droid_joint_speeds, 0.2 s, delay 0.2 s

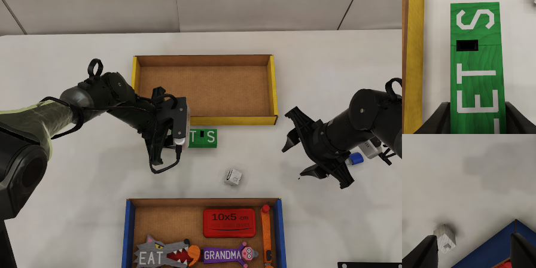R joints 13 91 -49 20 50 51, 260 -181 113, 3 33 -94, -78 -58 -23, 49. L joints -23 120 -70 -45 42 102, 333 57 51, 0 -49 -87, -100 0 0, 35. Camera -9 -11 857, 40 2 -92, 0 -100 -2

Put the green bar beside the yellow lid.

[-0.03, -0.16, 0.04, -0.53, 0.01, -0.65, 0.50, -0.01, 0.00, -0.01, 0.01, 0.00, -0.01, 1.00]
